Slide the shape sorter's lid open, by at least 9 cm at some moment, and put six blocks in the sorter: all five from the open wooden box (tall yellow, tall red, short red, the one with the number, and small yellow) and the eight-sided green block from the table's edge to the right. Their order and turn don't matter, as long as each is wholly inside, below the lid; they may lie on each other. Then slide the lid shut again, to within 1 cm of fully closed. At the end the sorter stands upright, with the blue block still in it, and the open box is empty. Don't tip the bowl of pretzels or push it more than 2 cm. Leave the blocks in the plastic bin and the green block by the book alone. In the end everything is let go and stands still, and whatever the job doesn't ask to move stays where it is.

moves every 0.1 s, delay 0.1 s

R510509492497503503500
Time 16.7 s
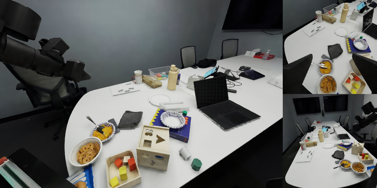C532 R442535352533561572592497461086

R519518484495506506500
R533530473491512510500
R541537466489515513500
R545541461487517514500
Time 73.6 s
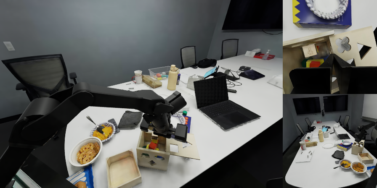C532 R529604334529593523589483458000

R510505492495501500500
R503513498
R500516500
R500511501
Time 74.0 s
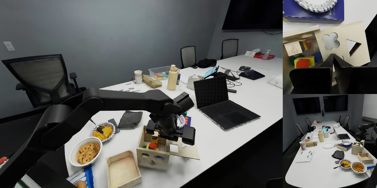C532 R533607330530594516588480457000

R487506503
R472504506
R462504508
R459504509
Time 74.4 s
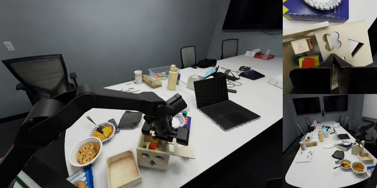C532 R527608332531594516588479458000

R458504509
R458504509
R466504507
R473504506
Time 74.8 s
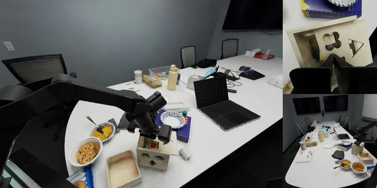C532 R511608335531594516588478458000

R481503504
R485503503
R492494501
R496485501
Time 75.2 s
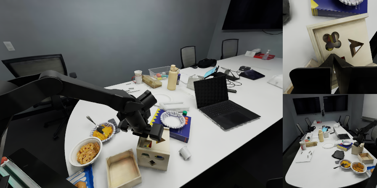C532 R504608336531594516588478458000

R494469495500500502518
R491458488500500502518
R482457475499500504540
R474461465497500505540
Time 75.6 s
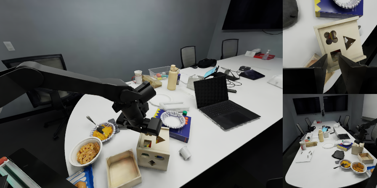C532 R501595333528595516588481457026

R476473469497500505540
R484481478498500504534
R492492491499500502516
R497497497500500501507
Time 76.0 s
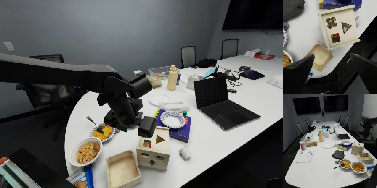C532 R493585322522597513590485458083

hold
hold
hold
hold
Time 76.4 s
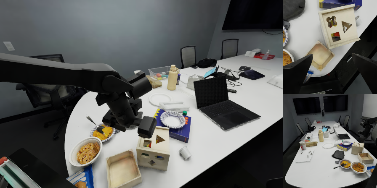C532 R493585322522597513590486458086

hold
hold
hold
hold
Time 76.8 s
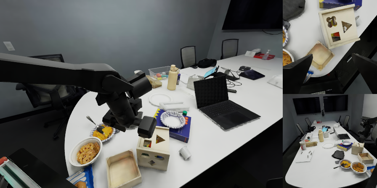C532 R493584322522597513590486458086

hold
hold
hold
hold
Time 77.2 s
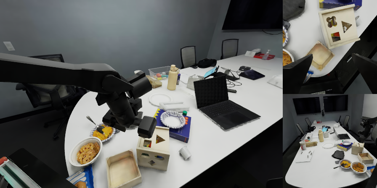C532 R493584322522597513590486458086

hold
hold
hold
hold
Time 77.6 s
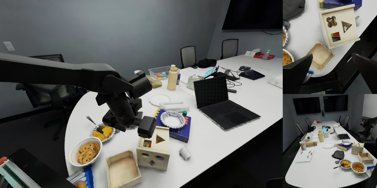C532 R493584322522597513590486458086

done
